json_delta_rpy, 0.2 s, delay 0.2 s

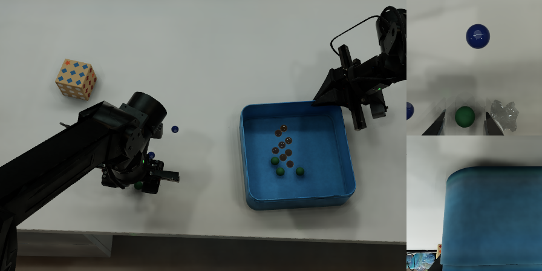R 458 -193 56, -5 66 -75, -100 -7 1, 3. L 303 145 19, -1 0 -100, -17 -99 0, 31. Camera 26 0 872, 40 3 -91, 2 -100 -2

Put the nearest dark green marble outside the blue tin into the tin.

{"right": {"grip": 0.00}, "left": {"position": {"x": 0.1, "y": 0.3, "z": 0.1}, "grip": 0.36}}
